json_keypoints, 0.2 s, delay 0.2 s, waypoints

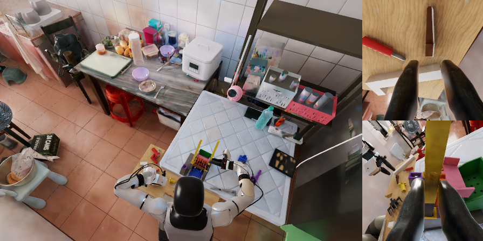R 323 -128 137, 26 94 -22, 78 -34 -53, 14. L 196 220 57, 1 9 -100, -98 17 1, 25. Camera -139 36 1199, 57 3 -82, 8 -100 2
{"right": {"points": [291.4, -240.8, 162.8, 309.3, -122.1, 145.9, 335.8, -133.6, 127.8]}, "left": {"points": [195.4, 208.8, 176.2, 174.2, 223.9, 56.9, 218.4, 216.1, 56.5]}}

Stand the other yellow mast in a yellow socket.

{"right": {"points": [289.5, -240.5, 159.4, 311.4, -124.1, 137.8, 326.8, -130.8, 126.9]}, "left": {"points": [194.8, 208.5, 176.3, 173.2, 223.7, 57.1, 218.2, 215.7, 56.6]}}
